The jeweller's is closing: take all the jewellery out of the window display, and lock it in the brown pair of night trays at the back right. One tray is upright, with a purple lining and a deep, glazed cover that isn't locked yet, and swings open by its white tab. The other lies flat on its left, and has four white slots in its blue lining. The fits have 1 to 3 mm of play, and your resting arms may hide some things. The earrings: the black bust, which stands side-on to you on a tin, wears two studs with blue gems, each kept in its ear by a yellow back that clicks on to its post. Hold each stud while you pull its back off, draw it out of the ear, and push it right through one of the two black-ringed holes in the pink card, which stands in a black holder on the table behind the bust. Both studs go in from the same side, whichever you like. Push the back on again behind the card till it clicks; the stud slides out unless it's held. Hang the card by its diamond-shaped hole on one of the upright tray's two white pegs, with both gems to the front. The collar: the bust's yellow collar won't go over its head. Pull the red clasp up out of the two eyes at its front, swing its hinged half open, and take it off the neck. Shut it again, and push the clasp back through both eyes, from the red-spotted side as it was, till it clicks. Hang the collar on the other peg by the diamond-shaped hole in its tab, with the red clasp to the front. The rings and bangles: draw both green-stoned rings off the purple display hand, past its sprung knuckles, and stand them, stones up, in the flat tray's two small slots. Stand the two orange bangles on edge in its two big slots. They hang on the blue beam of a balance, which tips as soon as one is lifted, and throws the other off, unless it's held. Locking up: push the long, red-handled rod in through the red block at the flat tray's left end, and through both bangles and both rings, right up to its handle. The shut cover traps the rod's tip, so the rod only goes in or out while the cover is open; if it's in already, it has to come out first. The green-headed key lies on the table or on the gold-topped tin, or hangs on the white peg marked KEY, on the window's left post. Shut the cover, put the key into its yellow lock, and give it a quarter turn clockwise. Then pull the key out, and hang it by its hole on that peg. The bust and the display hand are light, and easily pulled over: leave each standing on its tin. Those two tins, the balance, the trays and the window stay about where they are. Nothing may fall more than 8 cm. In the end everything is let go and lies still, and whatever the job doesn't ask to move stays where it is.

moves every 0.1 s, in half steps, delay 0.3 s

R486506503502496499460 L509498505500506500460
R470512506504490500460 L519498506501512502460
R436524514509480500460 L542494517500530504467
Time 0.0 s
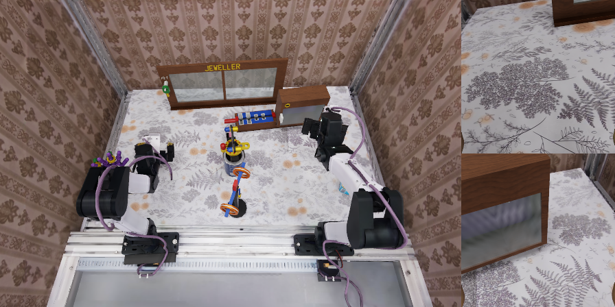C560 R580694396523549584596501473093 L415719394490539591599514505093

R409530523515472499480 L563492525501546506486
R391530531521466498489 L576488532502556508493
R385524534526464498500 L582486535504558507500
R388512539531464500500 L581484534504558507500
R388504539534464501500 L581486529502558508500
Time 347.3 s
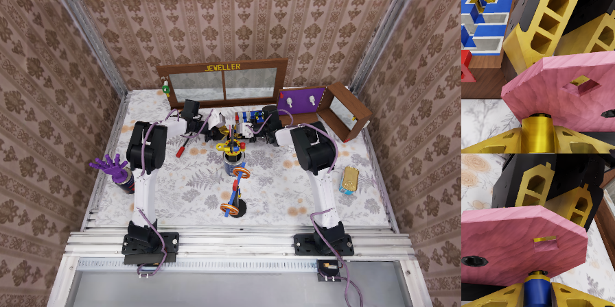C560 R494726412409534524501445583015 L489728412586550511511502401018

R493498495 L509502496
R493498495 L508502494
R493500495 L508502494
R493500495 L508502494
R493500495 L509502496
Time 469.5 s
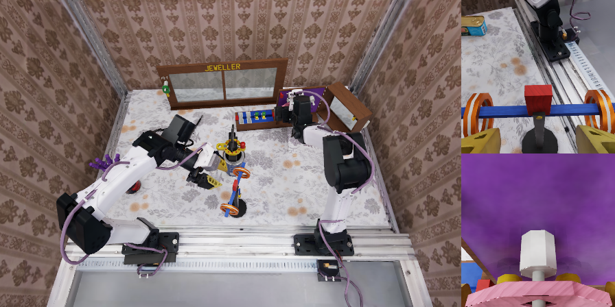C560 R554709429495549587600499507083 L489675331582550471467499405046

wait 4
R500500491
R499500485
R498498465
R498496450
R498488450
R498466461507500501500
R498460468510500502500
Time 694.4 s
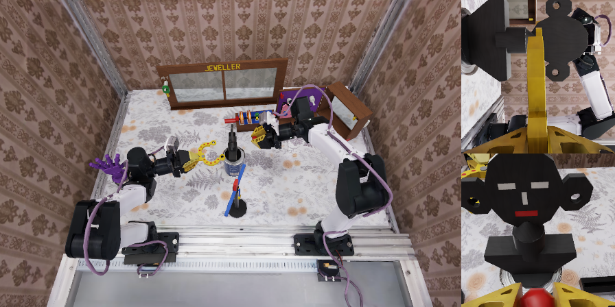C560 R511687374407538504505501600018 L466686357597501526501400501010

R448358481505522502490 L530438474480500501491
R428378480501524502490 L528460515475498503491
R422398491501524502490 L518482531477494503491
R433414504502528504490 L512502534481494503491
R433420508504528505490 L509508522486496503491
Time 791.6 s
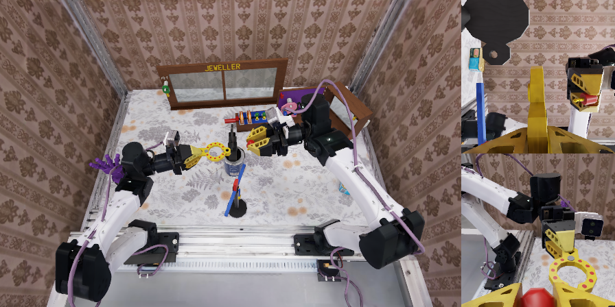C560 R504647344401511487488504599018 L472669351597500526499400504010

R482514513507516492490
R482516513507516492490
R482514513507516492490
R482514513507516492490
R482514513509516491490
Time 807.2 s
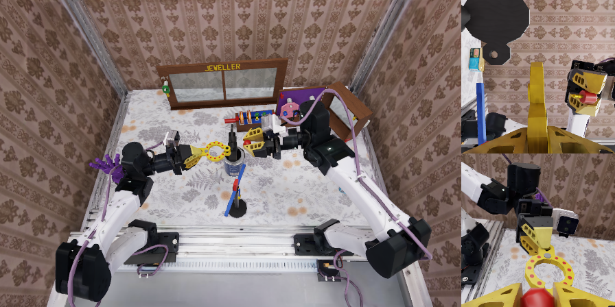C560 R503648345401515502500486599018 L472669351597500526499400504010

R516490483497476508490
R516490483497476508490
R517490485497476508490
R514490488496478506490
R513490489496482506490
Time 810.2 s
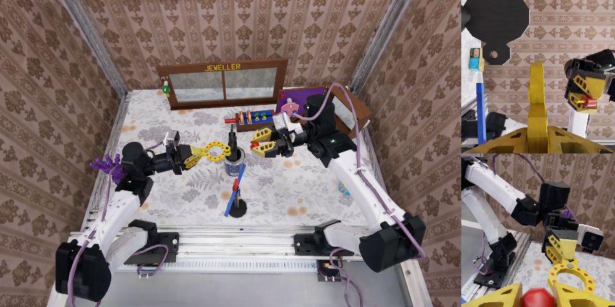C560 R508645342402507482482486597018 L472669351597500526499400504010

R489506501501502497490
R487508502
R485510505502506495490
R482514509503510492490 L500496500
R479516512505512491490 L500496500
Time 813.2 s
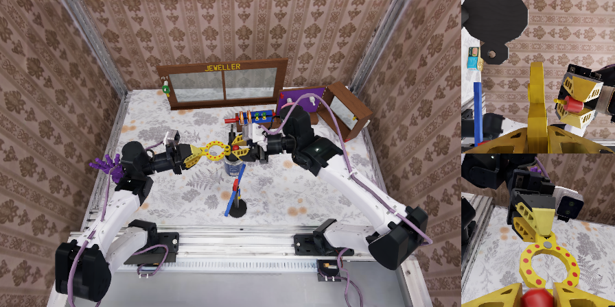C560 R494655346405530510503477597018 L472668351597500526499400505010

R506506508505506496490
R508508503505502496490
R507502496504498498490
R508498489501494502490
R508492485500490504490
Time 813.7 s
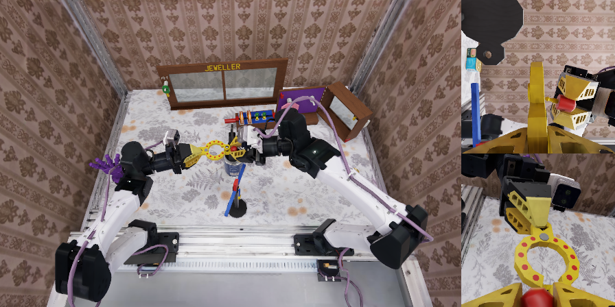C560 R493658346407534515506475597018 L472667351597499526498400504010

R508490480499486507490
R508488476497484508490
R507488474497484508490
R505488478499488507490
R505488478499488507490
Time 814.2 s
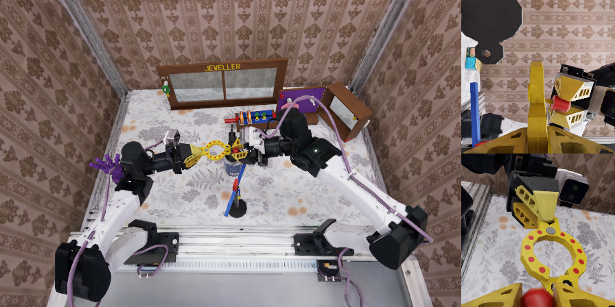C560 R495658345406534510502478597018 L472667351597499525498400503010

R506488477497486508490
R510488475497486508490
R509488473497484508490
R507490470497484508490
R509490469495482509490
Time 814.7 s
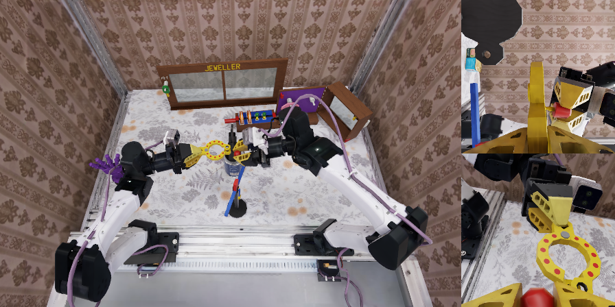C560 R496658343405532502496481598018 L472667351597499526498400503010

R507492474497486508490
R510492475496486506490
R509494473496486506490
R511494472496486506490
R508494471495484507490
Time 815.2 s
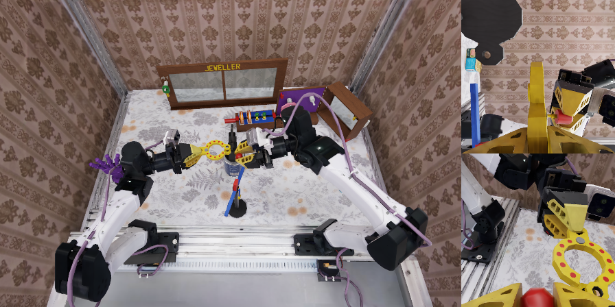C560 R497657339404528493489485598018 L472667351597499526498400503010

R510494471495484507490
R510494471495484507490
R510494471495484507490
R510496471494482505490
R507496474494486505490
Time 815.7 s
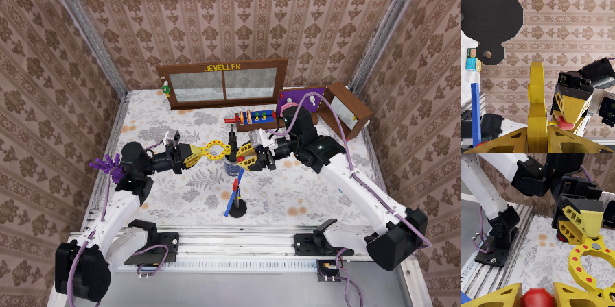C560 R498656336404525485482488598018 L472668351597499526498400504010

R506496481495490504490
R503496487497494504490
R503498492
R502500495
R502500495
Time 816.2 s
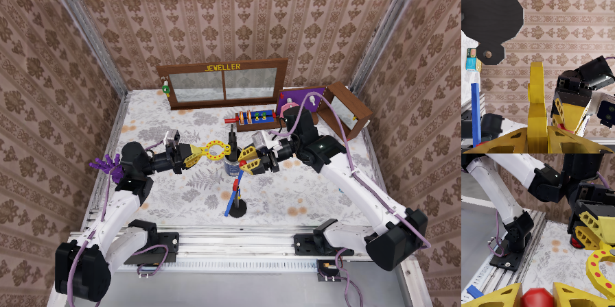C560 R499655333405522478475491596018 L472668351597499526498400504010

R502500495
R502500495
R502500495
R502500495
R500502496
R501502497
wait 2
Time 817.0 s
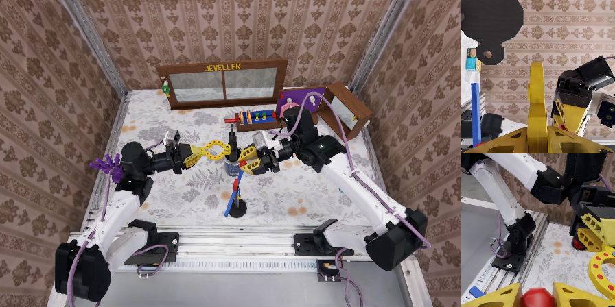C560 R500655332405521476474491596018 L472668351597499526498400504010

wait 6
R501500497 L498502501
R501496497499498503490 L496506502501500502492
R502492499 L496508502
R502490499500498504490 L495508503500500504491
R500492500 L496508502
R500492500 L496508500
R500494500 L497506499
R499494503 L497506499
R499494503 L496506500494500501491
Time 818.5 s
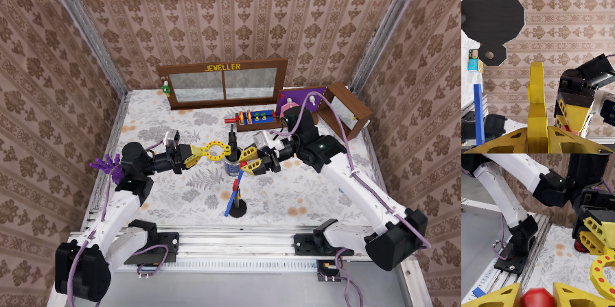C560 R500654332405520475473492596018 L472668351597500526499400502010

R499494503 L496504500
R498494501 L497504499494500501491
R498494501 L497504499
R499494503 L496504500
R498494501 L496504500
R498494501 L497504499
R498494501 L497504499
R498496501 L496504500494500501491
R498496501 L496504500
R498496501 L497504499
L497504499
L497504499
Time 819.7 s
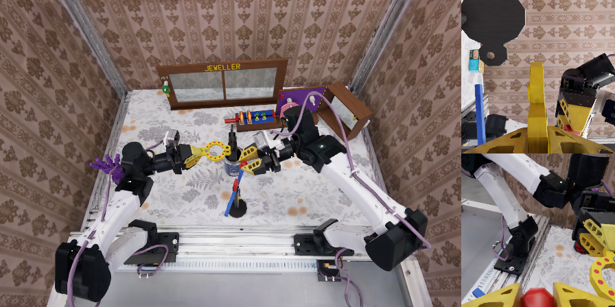C560 R500654332405519475473491596018 L472668351597500526500400501010

L496504500
L496504500
L497504499
L497504499
L497504499
L497502499
L497502499
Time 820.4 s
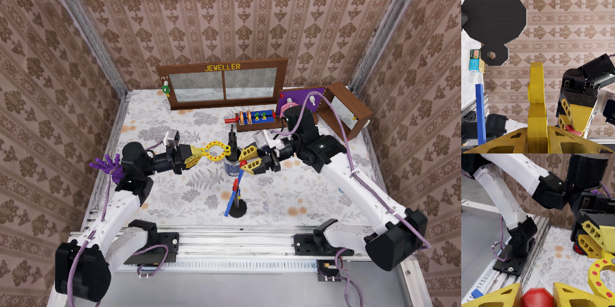C560 R500654332405519475473491596018 L472669351597500526500400502010

L497502499
hold
hold
R496500506499500498490
R490500512497500495490
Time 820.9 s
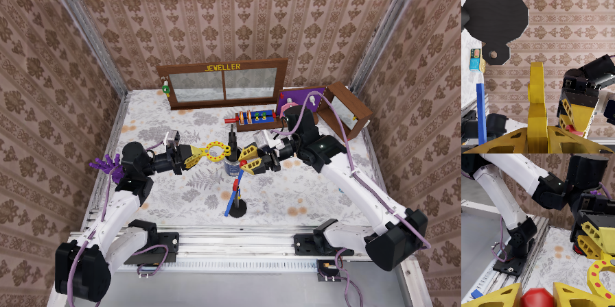C560 R500653332405519475473491596018 L472669351597501526500400503010

R479498530497504488490
R468496549494506483490
R461498561496508478490
R460506564494510474490
R464512562493514472490
R467518556494514474490
R476518543496512478490
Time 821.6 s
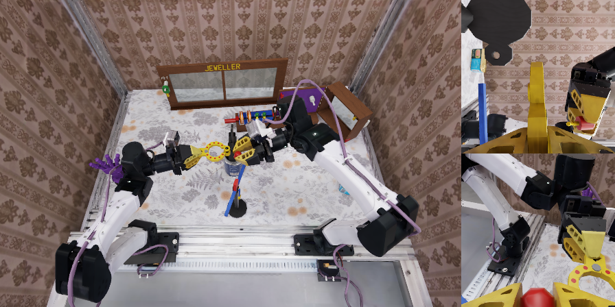C560 R495651339406523476474495597018 L471669351596501526500400504010

R481520538496518482490
R484520535496522487490
R485518532497522488490
R485518534498522492490
R486518531499522494490
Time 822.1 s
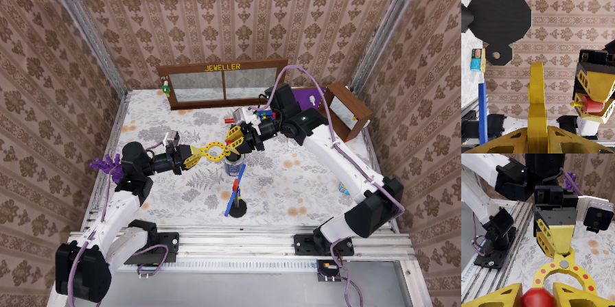C560 R490652348407532482481499598018 L471669351596501526500400504010

R488518530500522496490
R491508522504516498490
R495502516506512499490
R495502513507508501490
R495504509507506501490
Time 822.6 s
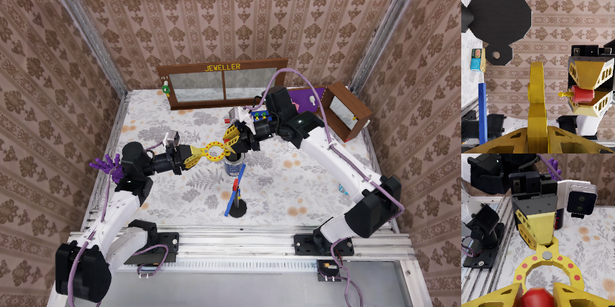C560 R488657352407536492493504600018 L471669351596501526500400504010

R496506506506506499490
R496500506506504499490
R498494505507504501490
R498494505507504501490
R498494505507504501490
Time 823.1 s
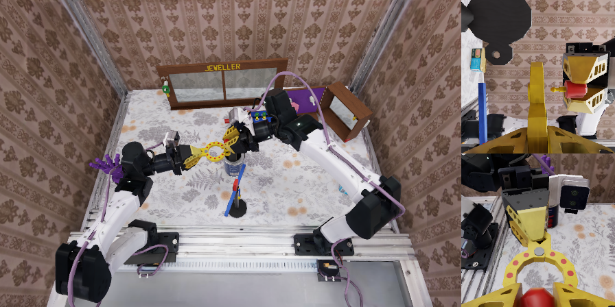C560 R488658353407536494495504600018 L471669351596501526500400504010

R497494504506504499490
R498496505506504499490
R498496505504504500490
R497496504
R497496504
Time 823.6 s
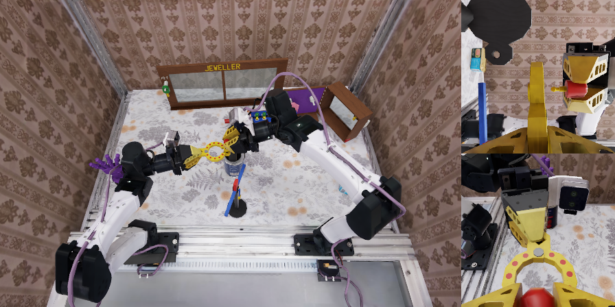C560 R488658353407536494495503600018 L471669351597501526500400504010

R497496504506502499490
R497494504506502499490
R497494504506502499490
R497494504506502499490
R497494504506502499490
R497494504506502499490
R497494504506502499490
R497494504
R499492503
R499492503
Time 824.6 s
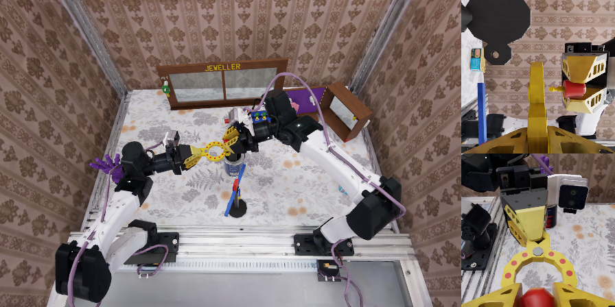C560 R488658353407536495496503600018 L471669351597501526500400504010

R499492503
R499492503
R499492503
R499492503
R501492502
R501492502
R500492500
R501492502
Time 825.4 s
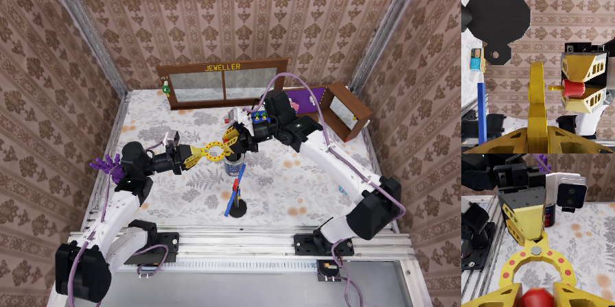C560 R488659353407536496496503600018 L471669351597501526500400504010

R501492502
R500492500
R500492500
R500492500
R500492500
R500492500
R500492500
R500494500
R500496500
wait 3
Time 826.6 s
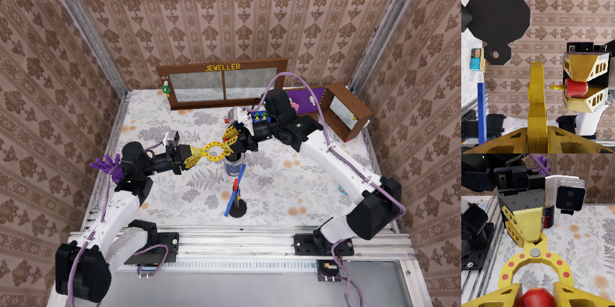C560 R488658353407536496496502600018 L471669351597501526500400504010

hold
R500502500
R498502501501502497490
R499506503502504495490
R499510503502504495490
R499514503501504493490
R501516502499504494490
R501514502499504494490
R503512501
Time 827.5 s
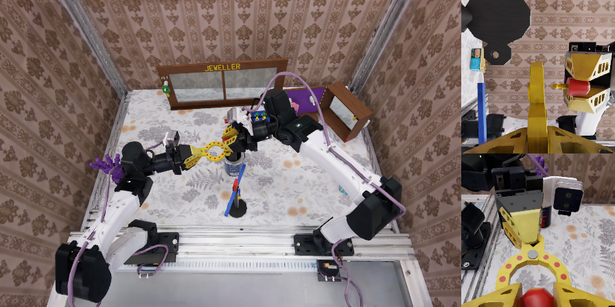C560 R487658354407537498498499600018 L471669351597501526500400504010

R502512499
R503510496
R503510496
R503510496
R503510496
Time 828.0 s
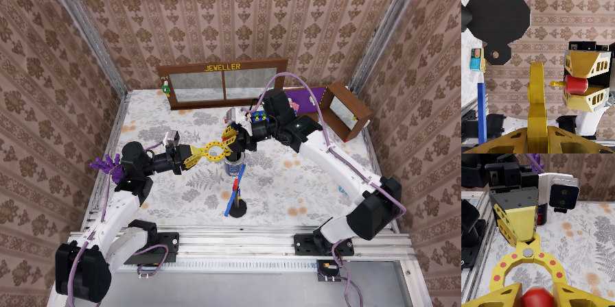C560 R487658355408539500499498600018 L471669351597501526500400504010

R503510496
R503510496
R503510496
R503508496
R501508497
R501506497
R500506500
R500506500
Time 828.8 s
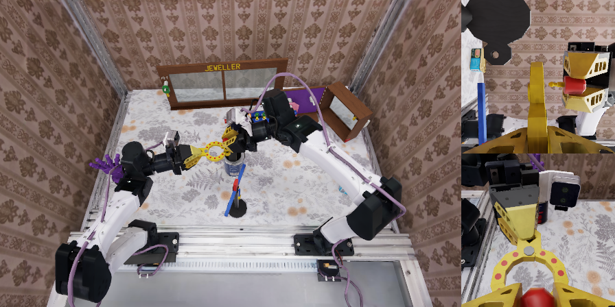C560 R487659354408539500499499600018 L471669351597501526500400504010

R500504500
R500506500
R500504500
R500504500
R500504500
R500504500
R500504500
R500504500
R500504500
R500504500
R500504500
R500506500
R499508498499500498490
R499510498500502496490
R497514499
R498514501499502494490
R500514500501502493490
R500516500501504493490
R498514501502504495490
R499512503502504495490
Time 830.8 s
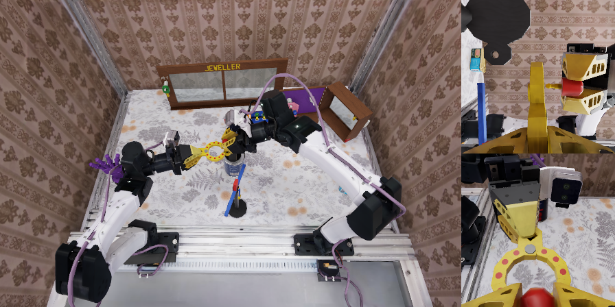C560 R487660354409542501500498600018 L471669351597501526500400504010

R501512502
R501512502
R500510500
R500510500
R500510500
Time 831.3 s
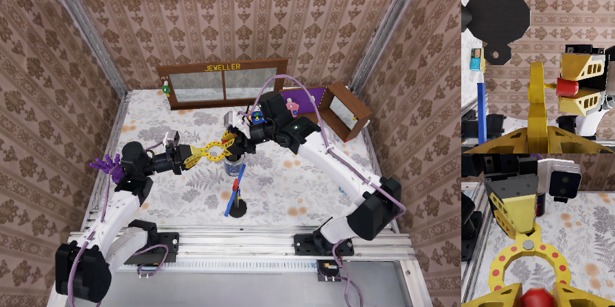C560 R487661354410544503502497600018 L471669351597501526500400504010

R502508499
R502508499
R502508499
R502508499
R500508500
R502508499
R500508500
R500508500
R502508499
R502508499
R502508499
R500508500
R500508500
R500508500
R500506500
R500506500
R500506500
R500506500
R500506500
R500506500
R500506500
R500506500
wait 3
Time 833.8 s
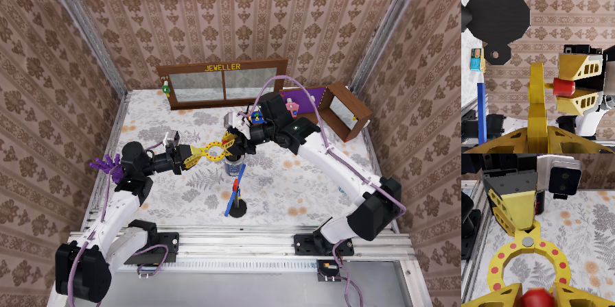C560 R487662354410544503502497600018 L471669351597501526500400504010

R499504498
R498504496497498499490
R499504494
R500504491495496498490
R499504489495494498490
R500506487495492498490
R501506484493492499490
R500506482490492498490
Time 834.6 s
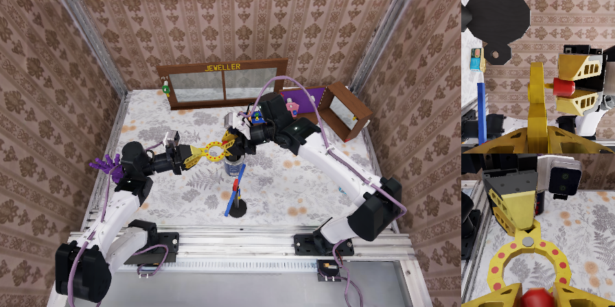C560 R487662354410544503502497600018 L471669351597501526500400504010

R500506482490492498490
R500506482490492498490
R501506484490494498490
R501506484488494499490
R501506484488494499490
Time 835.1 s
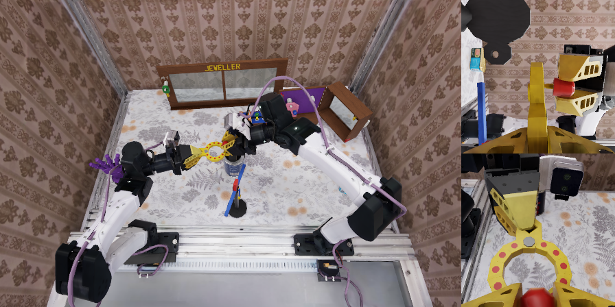C560 R487662354410544503501495600018 L471669351597501526500400504010

R501506484488494499490
R501506484488494499490
R499506485488494499490
R500500500500500500490
R500500500
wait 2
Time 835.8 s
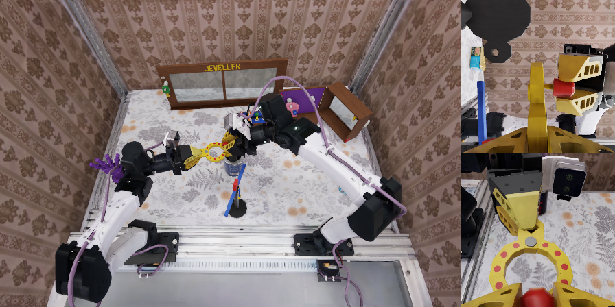C560 R487662353410544502500496600018 L471669351597501525500400504010

R500500500500500500490
hold
R502500499498498501490
R503498496
R502498495496496502490
R503498492496496502490
R503498492495494503490
R502498490495494503490
R502498490496494502490
R501498493
hold
R500496500
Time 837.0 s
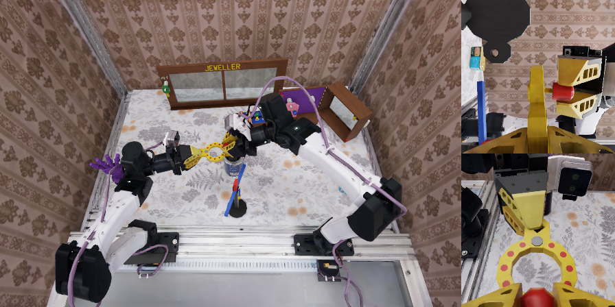C560 R487662352410544499498499600018 L471669351597501525500400504010

R500496500
R500496500
R500496500
R500496500
R500496500
R499496498
R499496498
R499496498
R499496498
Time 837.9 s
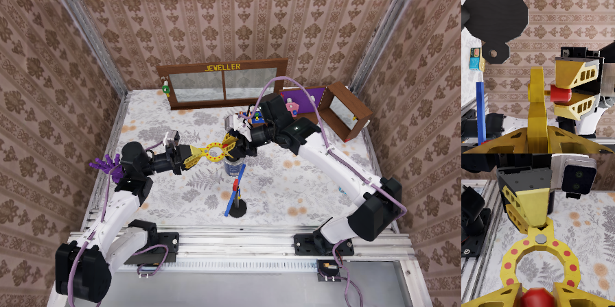C560 R487662351410544498497499600018 L471669351597501526500400503010

R499496498
R499496498
R499496498
R500500500500500500490
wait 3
R500504500 L500500500500500500491
R503506501499502498490 L500498500
R504514500497502495490 L501490497506502499492
R505522502494504492490 L500484496508502498492
R508530503493504490490 L502476495513504498491
R510538502491506487490 L503470492516504497491
R513544503490508485490 L502464490520506495491
R515550504487508482490 L503458487522506496491
R515550504487508482490 L503456487524506495491
R516550505489510481490 L503452487526506494491
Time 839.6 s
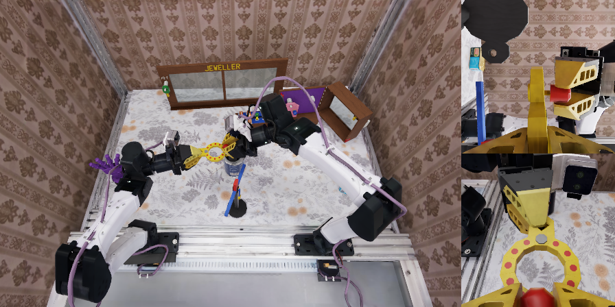C560 R487662351410544497496499600018 L471669351597501525500400503010

R517554507488510479490 L503452487528506493491
R517558507488512479490 L502450486528506493492
R518560509487512478490 L502448486528506493492
R518564509486512476490 L504446485530508494492
R518564509486512476490 L504446485530508494492
